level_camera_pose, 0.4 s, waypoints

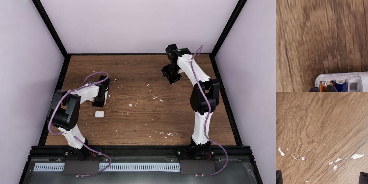R 177 808 585, -11 99 11, 51 15 -85, 60. L -259 919 488, -24 95 19, 7 -18 98, 5. Camera 946, -1 85 52, 100 1 0
R544702396489599511551515415060 L435730372476595519507482598005

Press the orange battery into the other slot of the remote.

L435723372475595517508485599006
